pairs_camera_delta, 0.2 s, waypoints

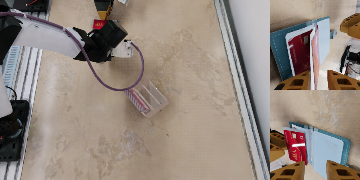R -100 -175 869, 5 -35 93, -8 93 35, 24. L -125 -283 927, -6 99 10, -5 10 -99, 16. Camera 753, 1 -44 -90

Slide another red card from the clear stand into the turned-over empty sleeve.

R: position x=+0 y=+0 z=+0 rotation rx=-0.1 ry=+0.0 rz=+0.0 grip=-1 | L: position x=-1 y=-3 z=+13 rotation rx=+0.0 ry=-0.9 rz=+0.8 grip=-1
